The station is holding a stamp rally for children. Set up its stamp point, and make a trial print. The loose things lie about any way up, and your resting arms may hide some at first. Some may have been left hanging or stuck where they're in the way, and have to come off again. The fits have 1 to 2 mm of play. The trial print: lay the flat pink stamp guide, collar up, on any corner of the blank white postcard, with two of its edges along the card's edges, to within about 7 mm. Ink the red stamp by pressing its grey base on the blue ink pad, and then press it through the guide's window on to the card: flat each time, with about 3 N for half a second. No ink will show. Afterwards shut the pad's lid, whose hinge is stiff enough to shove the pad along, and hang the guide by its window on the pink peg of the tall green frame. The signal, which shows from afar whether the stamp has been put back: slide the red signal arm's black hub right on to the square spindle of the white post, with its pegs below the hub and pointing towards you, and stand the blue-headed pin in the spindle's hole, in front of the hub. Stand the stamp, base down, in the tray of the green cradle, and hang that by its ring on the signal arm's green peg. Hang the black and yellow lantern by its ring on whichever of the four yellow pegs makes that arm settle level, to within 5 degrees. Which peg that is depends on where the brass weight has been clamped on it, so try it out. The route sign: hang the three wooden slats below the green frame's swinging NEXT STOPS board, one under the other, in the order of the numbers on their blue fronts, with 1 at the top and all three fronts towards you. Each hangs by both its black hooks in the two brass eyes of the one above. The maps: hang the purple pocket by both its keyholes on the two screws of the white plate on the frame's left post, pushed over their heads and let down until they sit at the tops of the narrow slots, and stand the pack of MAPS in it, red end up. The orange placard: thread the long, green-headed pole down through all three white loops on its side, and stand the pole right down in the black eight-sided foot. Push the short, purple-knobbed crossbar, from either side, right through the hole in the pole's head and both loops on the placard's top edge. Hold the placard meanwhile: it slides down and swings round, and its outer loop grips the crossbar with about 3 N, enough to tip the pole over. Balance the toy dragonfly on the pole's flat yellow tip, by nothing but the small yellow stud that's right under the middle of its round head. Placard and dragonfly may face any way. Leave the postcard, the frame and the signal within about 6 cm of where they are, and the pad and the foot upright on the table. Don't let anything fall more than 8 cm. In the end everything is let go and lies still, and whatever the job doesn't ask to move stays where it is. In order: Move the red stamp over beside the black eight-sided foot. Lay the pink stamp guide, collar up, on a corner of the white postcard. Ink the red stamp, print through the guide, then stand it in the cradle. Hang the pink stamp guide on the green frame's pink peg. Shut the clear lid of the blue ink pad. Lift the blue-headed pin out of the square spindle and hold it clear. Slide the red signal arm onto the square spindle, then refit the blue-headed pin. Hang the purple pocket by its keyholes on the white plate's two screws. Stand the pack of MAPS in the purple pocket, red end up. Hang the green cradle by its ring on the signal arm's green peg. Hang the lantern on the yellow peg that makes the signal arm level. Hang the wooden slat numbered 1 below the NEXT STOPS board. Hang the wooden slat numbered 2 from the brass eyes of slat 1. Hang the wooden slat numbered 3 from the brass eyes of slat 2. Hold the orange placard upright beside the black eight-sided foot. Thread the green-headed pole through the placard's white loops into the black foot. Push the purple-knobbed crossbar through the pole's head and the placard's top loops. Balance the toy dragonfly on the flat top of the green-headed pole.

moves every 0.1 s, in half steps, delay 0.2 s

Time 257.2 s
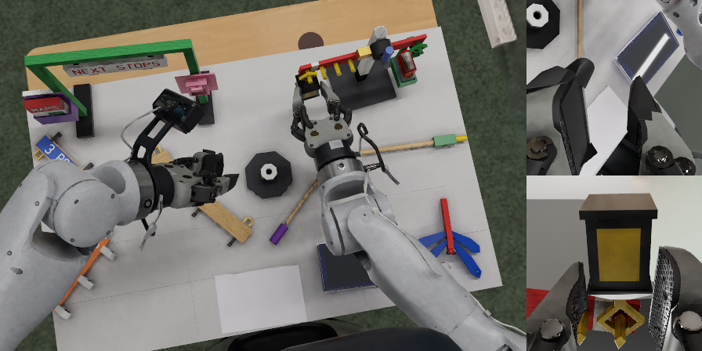C580 R518759334474526593404503473035e588732216 L488731291568570523571446454017e402699210

R500482500
R500482500
R500482502
R500482502
R500482502e497502495
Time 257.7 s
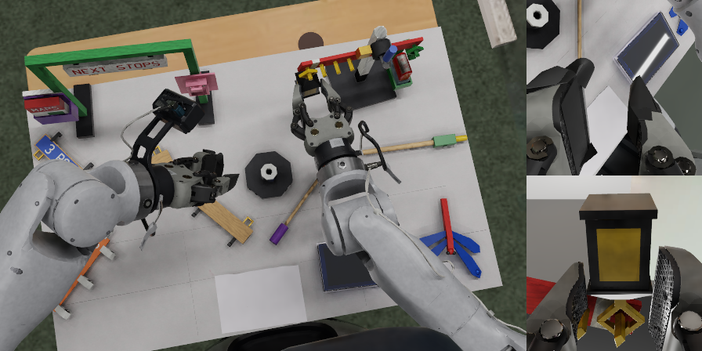C580 R518756334474526593404503473035e589732216 L488731291568570523571446454017e402699210

R500482500e497502495
R500482500
R500480500
R503486492
R506492485
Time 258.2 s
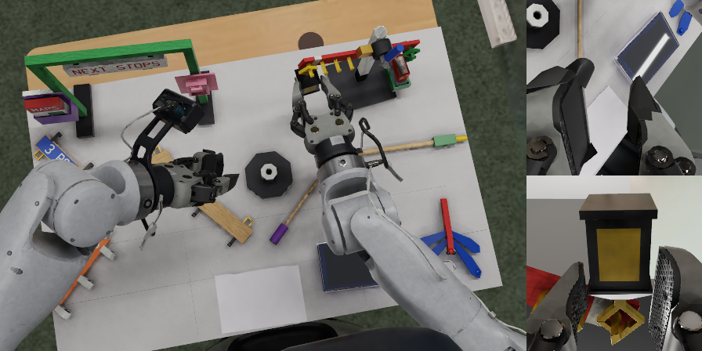C580 R518751333474526593404503472035e589732216 L488731291568570523571446454017e402699210

R507500479
R507502481
R507502483
R504502485
R504502485
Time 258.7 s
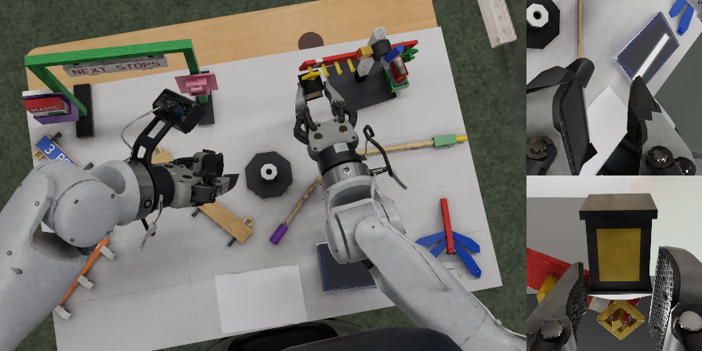C580 R519750330474525593404503473035e591732214 L488731291568570523571446454017e402699210

R504500485
R504500485
R503500492
hold
hold
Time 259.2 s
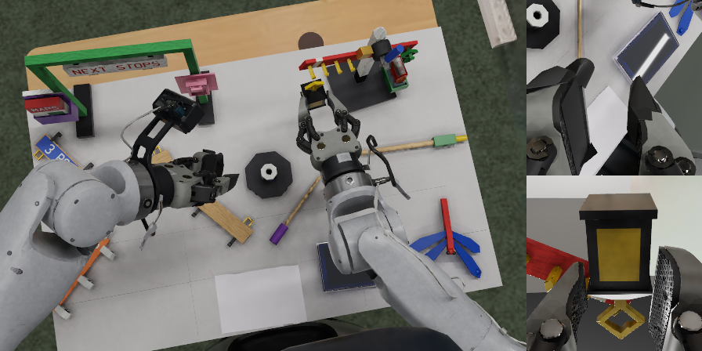C580 R520750327474526593404503473035e593731211 L488731291568570523571446454017e402699210

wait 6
R514500474500498502490
R526500451499498504490
R529506448497498504490
R518506487499498504490
R511504520
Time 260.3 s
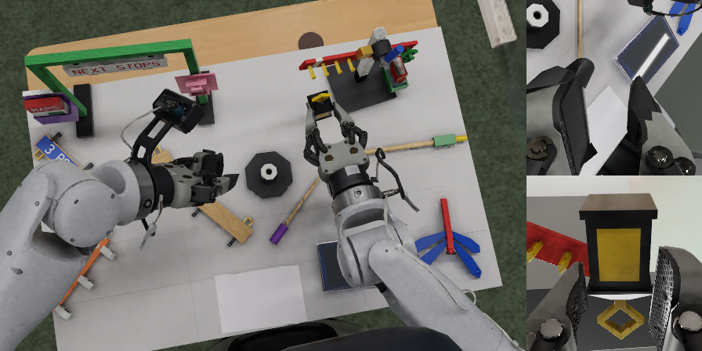C580 R523749321473525593404501471035e597730207 L488731291568570523571446454017e402699210

R509502532
R504500527500500502490
R501502520
R501500518
R501500516
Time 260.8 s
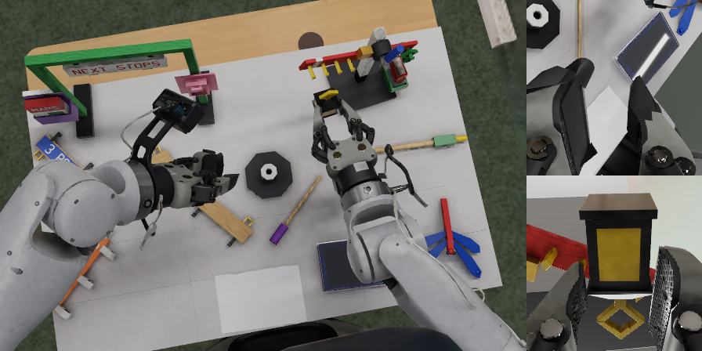C580 R525750323471525593404500470035e599730207 L488731291568570523571446454017e402699210

R501500516e488504502
R502500514500500502490e488504500
R502502512
R501502508
hold
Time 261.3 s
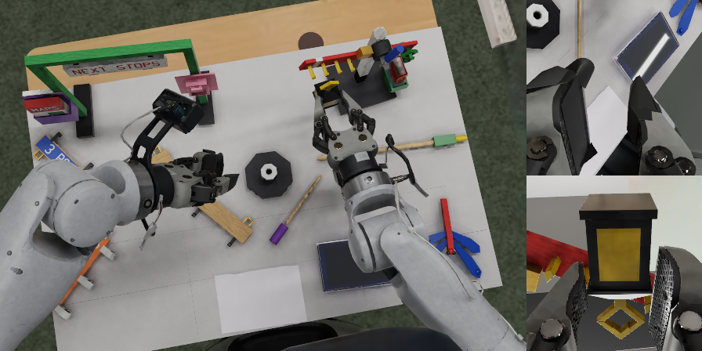C580 R525750327471524593405499470035e597731208 L488731291568570523571446454017e402699210

hold
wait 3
R500500500500498502490
R499500508
R497502516
R495500521
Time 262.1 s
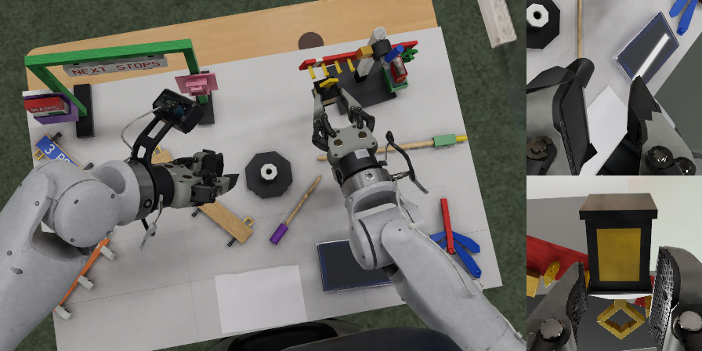C580 R525750328470524592405498470035e596731209 L488731291568570523571446454017e402699210

R493500521
R494500511
R494500509
R494500511
R494500513
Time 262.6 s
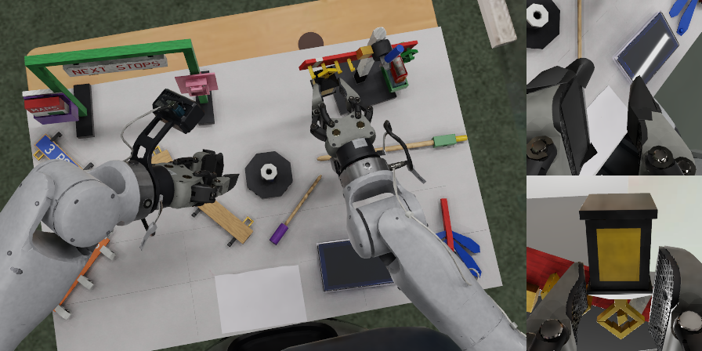C580 R525751332470524592405498470035e594731212 L488731291568570523571446454017e402699210

R495506507
R498512502
R498514500
R498508498
R496504497
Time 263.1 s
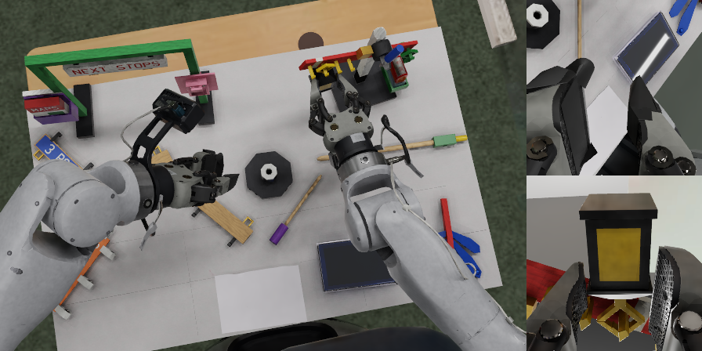C580 R524752334470524592405498470035e593731214 L488731291568570523571446454017e402699210

R496502497
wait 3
R498506500
R500512500
R500516500
R500518500
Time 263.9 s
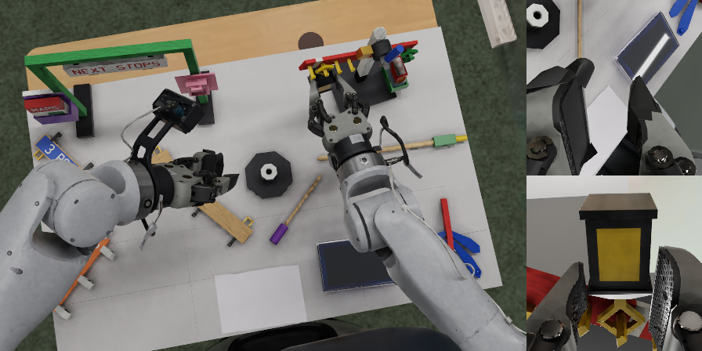C580 R524753334470524592405498470035e593731214 L488731291568570523571446454017e402699210

R498518498
R498518498
R500518498
R502518500
R502516500
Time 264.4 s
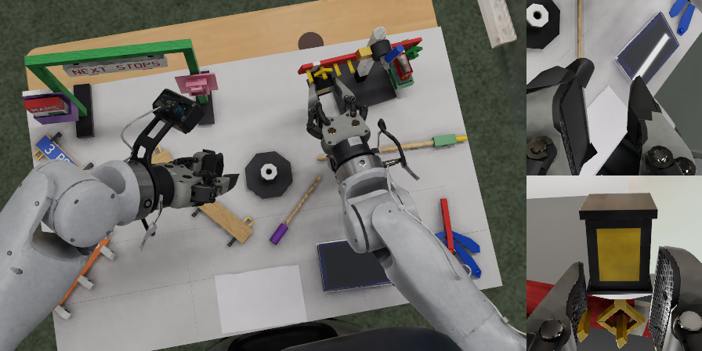C580 R524757334470524592405498470035e592731213 L488731291568570523571446454017e402699210

R502516500
R502510500
R502510500
R502512500
R502510500
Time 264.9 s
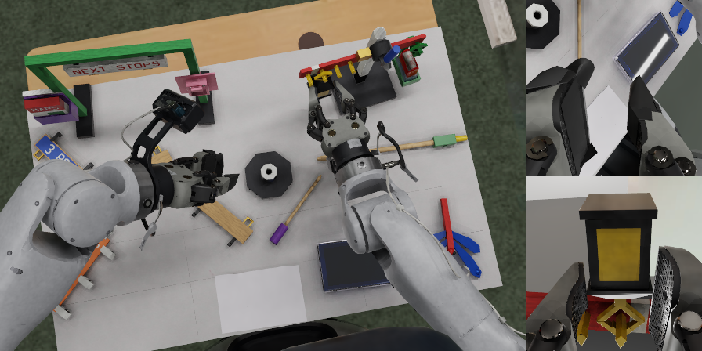C580 R524760334470524592405498470035e591732213 L488731291568570523571446454017e402699210

R502504500498500500517
R500500500500500500517
R500500502500500500514
hold
hold
